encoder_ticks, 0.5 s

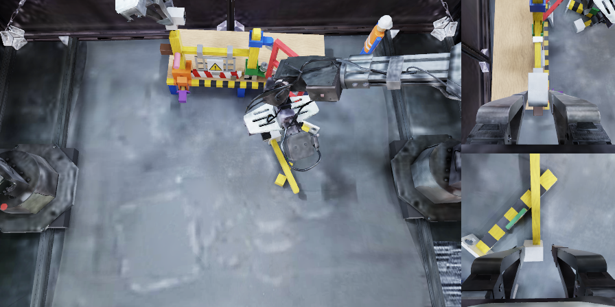R joints -19 16 13 8 65 -129, 100 -94 64, -14 -3 -99, -29 96 1, 33. L joints 49 3 -3 -25 73 57, 273 122 267, -4 -49 -87, -100 8 0, 21. Camera -177 20 787, 31 -1 -95, -3 -100 0
1827,2229,2195,2136,2784,579,33,2610,2080,2010,1767,2875,2691,21

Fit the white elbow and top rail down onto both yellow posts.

1831,2231,2205,2136,2786,572,32,2610,2080,2010,1767,2875,2691,0
